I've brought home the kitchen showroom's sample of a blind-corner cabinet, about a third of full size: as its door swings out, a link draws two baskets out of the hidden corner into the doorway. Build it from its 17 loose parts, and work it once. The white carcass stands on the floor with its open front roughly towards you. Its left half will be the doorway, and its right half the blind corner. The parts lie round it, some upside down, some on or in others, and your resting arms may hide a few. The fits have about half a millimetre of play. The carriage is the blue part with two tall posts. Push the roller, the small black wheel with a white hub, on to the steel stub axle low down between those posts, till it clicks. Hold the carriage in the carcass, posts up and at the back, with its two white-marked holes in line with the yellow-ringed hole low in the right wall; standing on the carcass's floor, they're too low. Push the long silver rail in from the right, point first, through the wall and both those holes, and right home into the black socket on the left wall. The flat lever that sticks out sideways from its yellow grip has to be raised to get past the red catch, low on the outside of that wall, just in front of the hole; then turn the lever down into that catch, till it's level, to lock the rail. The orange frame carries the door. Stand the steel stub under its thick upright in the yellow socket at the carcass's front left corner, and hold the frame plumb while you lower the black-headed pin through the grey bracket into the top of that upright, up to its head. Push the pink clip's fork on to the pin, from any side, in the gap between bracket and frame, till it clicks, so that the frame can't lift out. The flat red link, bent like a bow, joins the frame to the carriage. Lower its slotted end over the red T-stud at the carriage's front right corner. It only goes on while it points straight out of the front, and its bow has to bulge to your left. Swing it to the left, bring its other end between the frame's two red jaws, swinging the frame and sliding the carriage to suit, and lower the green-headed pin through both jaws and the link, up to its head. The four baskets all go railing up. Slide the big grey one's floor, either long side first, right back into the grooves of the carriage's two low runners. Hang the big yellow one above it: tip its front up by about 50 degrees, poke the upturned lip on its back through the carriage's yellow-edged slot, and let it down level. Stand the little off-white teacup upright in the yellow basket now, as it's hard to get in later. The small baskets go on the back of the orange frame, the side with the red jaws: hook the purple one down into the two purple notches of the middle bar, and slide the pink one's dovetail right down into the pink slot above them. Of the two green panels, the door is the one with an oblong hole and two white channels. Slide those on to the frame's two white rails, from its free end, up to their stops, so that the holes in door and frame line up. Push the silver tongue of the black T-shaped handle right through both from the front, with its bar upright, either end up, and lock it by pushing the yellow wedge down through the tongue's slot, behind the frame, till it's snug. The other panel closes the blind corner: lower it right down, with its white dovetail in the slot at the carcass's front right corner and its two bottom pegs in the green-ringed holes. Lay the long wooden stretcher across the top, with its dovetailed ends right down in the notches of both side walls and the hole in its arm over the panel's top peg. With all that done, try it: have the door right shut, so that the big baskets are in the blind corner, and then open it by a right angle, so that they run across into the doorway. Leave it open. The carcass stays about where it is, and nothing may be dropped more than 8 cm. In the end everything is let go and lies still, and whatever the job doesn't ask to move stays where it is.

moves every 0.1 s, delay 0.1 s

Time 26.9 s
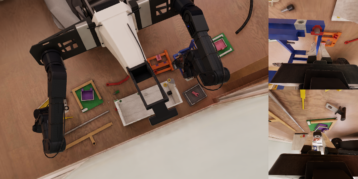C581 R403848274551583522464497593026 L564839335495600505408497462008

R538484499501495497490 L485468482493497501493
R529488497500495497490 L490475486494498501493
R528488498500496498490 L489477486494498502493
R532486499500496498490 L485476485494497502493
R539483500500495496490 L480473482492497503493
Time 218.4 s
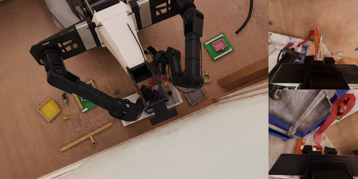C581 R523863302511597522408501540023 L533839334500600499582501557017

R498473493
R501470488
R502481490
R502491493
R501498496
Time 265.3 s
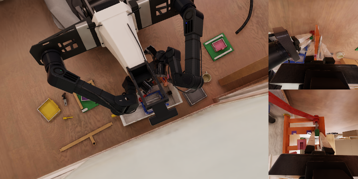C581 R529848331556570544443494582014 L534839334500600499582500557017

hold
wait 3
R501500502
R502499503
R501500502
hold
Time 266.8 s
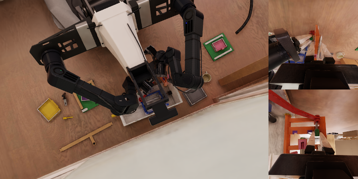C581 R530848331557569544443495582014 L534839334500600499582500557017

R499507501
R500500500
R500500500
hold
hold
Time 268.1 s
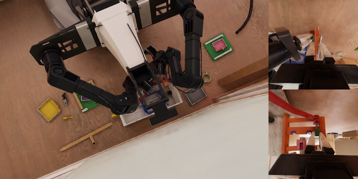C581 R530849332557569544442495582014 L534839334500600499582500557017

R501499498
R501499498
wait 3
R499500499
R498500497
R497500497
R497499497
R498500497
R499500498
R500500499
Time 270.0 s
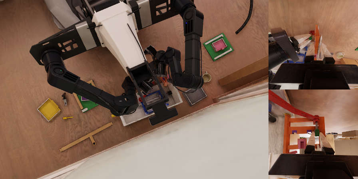C581 R529848330557569544442495582014 L534839334500600499582500557017

R499509501
R498510503
R500500500500500500490
R500500500
hold
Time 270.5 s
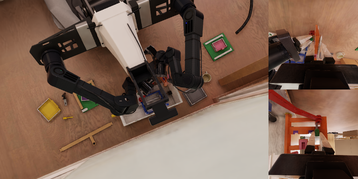C581 R530849330559568545442496582014 L534839334500600499582500557017

hold
R499501501
R499499501
R499497501
R500497501
hold
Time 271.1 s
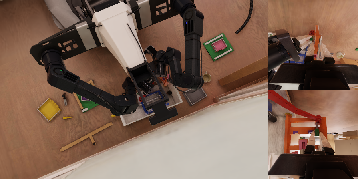C581 R530849330558569544443496582014 L534839334500600499582500557017

hold
hold
R499499501
R498499502
R498499502
hold
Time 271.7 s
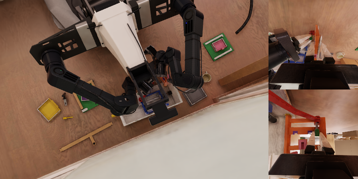C581 R529849330557569544442496582014 L534839334500600499582500557017

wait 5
R502500503
R503500505
R502500504
R500501503
R499502502
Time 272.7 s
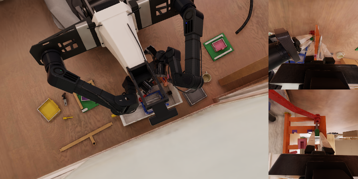C581 R530848331558569544443496582014 L534839334500600499582500557017

R499502501
R500501501
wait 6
R499500501500499501490
R498500502499499501490
R499502501
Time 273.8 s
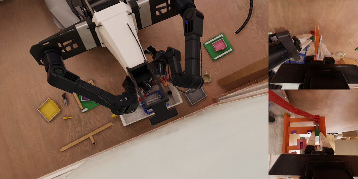C581 R530849331557569544442496582014 L534839334500600499582500557017

R500504501
R499506500
R499507500
R499508501
R500500500500500500490
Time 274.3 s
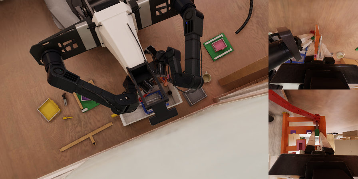C581 R531849332558569544442496582014 L534839334501600499583500556017

R500500500
R499500500
R499499499
R498499498
R498499498
R498500499
hold
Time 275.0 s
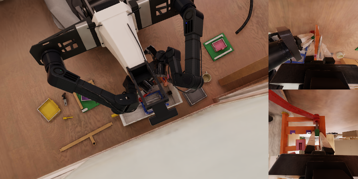C581 R530849333558569544442496581014 L534839334501600499583500556017

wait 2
R500497498
R500495499
R501496499
R502498498
R501499499
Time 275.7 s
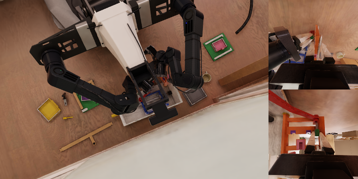C581 R529849332557569544442496581013 L534839334501600499583500556017

R502499499
R502499499
R501499499
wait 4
R499500499
R497500498499500499490
R496501497
R495501497498500499490
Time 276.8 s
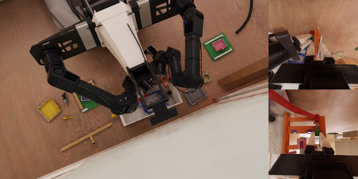C581 R529848331558569543443497582013 L534839334501600499583500556017

R496500498
R498500499
hold
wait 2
R499501501
R499501502
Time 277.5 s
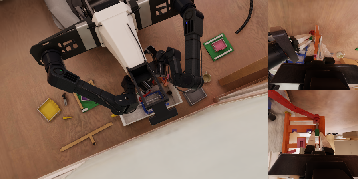C581 R529847331559569543443498582013 L534839334501600499583500556017

R499501503
R499501503
R499501502
R499501502
R499501502
R499501502
R498501502
R499501502
hold
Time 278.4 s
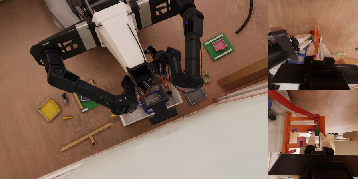C581 R529848331559569542443498582013 L534839334501600499583500556017

hold
hold
hold
R499500501
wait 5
R500501501500499501490
hold
R500504500
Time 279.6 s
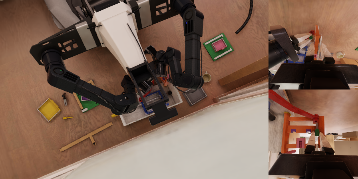C581 R528848332558569543442498582013 L534839334501600499583500556017

R501507499
R500507500
R499509500
R500500500
R500500500500500500490
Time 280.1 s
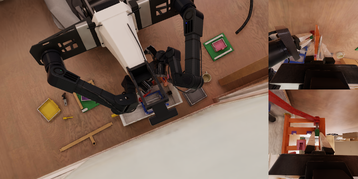C581 R529850331558570542442499582013 L534839334501600499583500556017

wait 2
R500500500501499500490
R499500501502498499490
R499500502
R498499503
R499500504
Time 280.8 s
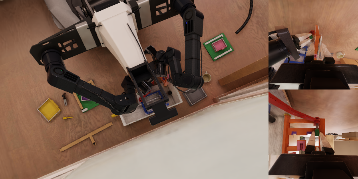C581 R529850331559568543442499581013 L534839334501600499583500556017

R500500504
R501501503
R501501503
R501501502
R501501500
hold
R499500500
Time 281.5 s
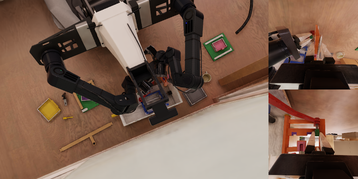C581 R529850331558569543441498581013 L534839334501600499583500556017

R499500499
R498500499
R498500501
R497500503
R500500503
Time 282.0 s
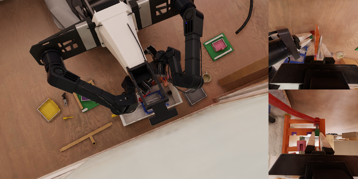C581 R529850331559568543442498581013 L534839334501600499583500556017

R501501503
R501502502
R499503502
R499504502
R499504503
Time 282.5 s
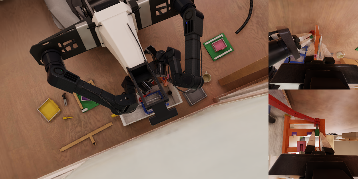C581 R529851331558569543442498581013 L534839334501600499583500556017

R499502503
R499501503
R499501502
R499501502
R499500503
R499500503
R499501502
R499501502
R499501502
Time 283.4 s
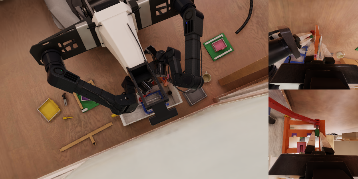C581 R529852331558569543442498581013 L534839334501600499583500557017

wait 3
R499503501
R500506500
R500506500
R501506499
R501506499
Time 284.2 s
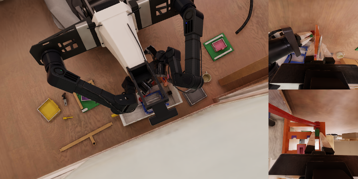C581 R529854331558569544441498581013 L534839334501600499583500557017

R500507499
R500500500
R500500500
R500500498
R500500498
hold
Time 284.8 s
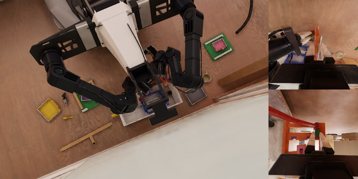C581 R529854331558568544441498581013 L534839334501600499583500556017

hold
R500500498
R500500498
L499499499
R500499498 L499498498
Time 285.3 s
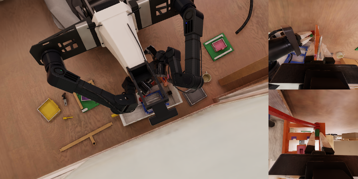C581 R529854331558568544441498581013 L534839334501600499582500557017

R500499498500500500519 L499498498500500500514
R500499498500500500519 L500498498
R501499498500500500515 L500498499
R503499497 L500498499499501500491
R502499498 L500498499499501500490
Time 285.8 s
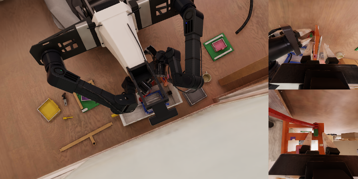C581 R528854332558568545441497580031 L534839334501600499582500557028

R502499498 L500498499500500500494
R502500498
R501500498
hold
hold
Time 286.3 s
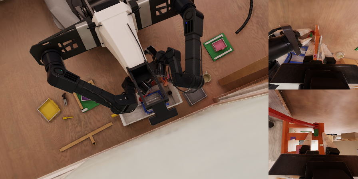C581 R528854331558568545441497580031 L534839334501600499582500557020

hold
R495494496 L500500500500500500515
R490488492 L500500500500500500515
R487484489 L500500500500500500509
R488483488
R493489492 L500493500
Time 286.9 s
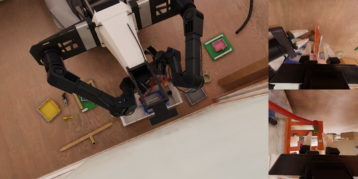C581 R525850329558568545441497580031 L534839334501600499582500557034

R497496496 L499487500
R499500498 L498485500
L498489500
L499491500
L499492501
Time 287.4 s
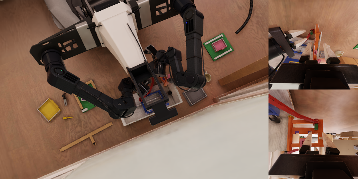C581 R524848327558568545441498580031 L534834334501600499582499557034

L499491501
L500492501
L500492501
L500492500
L499494500
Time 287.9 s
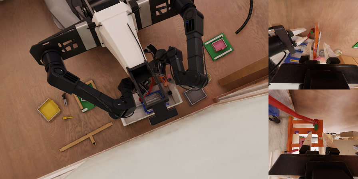C581 R524848327558568545441497580031 L534831334501600499582499557034

L499496500
hold
hold
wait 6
R493490491499500504500 L510497500500495500500
R486480482499500508500 L519493499500490500500
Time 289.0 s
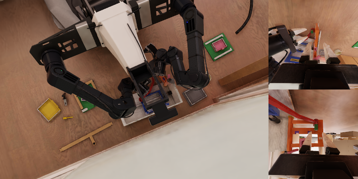C581 R523848327557569545440497580031 L534829334501600499582500558034

R485472474499501509500 L525491497500487500500
R493479480499501505500 L519494495499490499500
R493479482498501504500 L518496495500490499500
R487478481498500507500 L520498497500489500500
R482473478499500509500 L525498497500487499500
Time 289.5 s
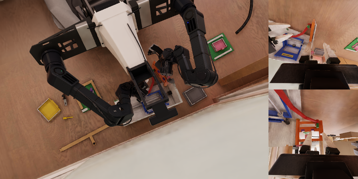C581 R516840318548577542441492581031 L541826334500600500571500570034

R492479481499501505500 L518498497500491499500
R490481481498502504500 L518499495500491499500
R484480480498502506500 L520500496500488500500
R478477477499501508500 L525501495500486499500
R489482482499501504500 L518500497500491499500
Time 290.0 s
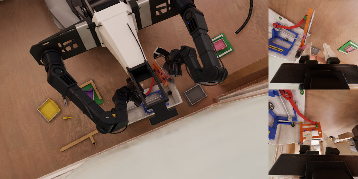C581 R508831309539583540443487581031 L550826333499600501557499582034

R486487481499502503500 L518501494500491499500
R478490480499502505500 L520503494500489500500
R471490475499502507500 L525505491499486498500
R482493480498503504500 L518504490498490498500
R481494480498503504500 L518505491499491499495
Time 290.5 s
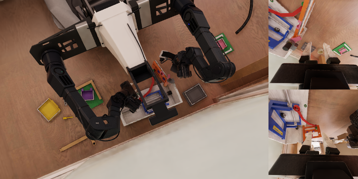C581 R499825300533586538446484582031 L559827332499600502542498591034

R475495480499502505500 L520506491500489500495
R469494475499503506500 L526507488499486499500
R481495482499502503500 L518505490498491498500
R480495482499502503500 L520505491499491498500
R475496480499502504500 L521507491500489500500
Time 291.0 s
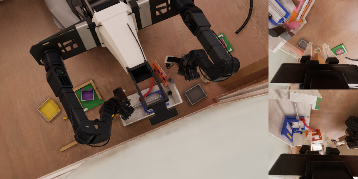C581 R488823291528589535450482585031 L566829329498600502527498596030

R468496476498503506500 L527509488499486499500
R480496483498503504500 L520506490498491498500
R480498483498502504500 L519507491499492499500
R474501481499502505500 L520509491500489500500
R467502475498503507500 L527511488500487499500
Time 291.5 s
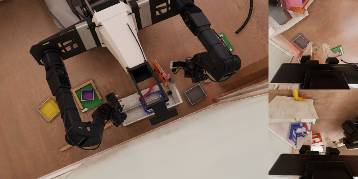C581 R477822283523592533454480586031 L574833326497600502510498599030

R479501483498503504500 L519507491499492499500
R484510485498503504500 L518509490499492499500
R482520485499502505500 L518512489500489500500
R478528481498503507500 L523515485500487499500
R486520489499502505500 L515511491500492499500
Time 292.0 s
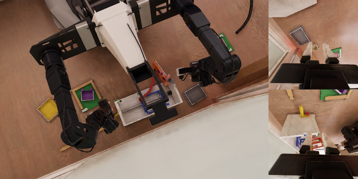C581 R466826274517594530459479589031 L583837321496600501492499600030

R487522492499501505500 L513513492500492499495
R487528490500502505500 L513517490500489499495
R483535487499503506500 L517521486500488499500
R488525492500501505500 L512515492500493499500
R494512499 L512520490501490499500
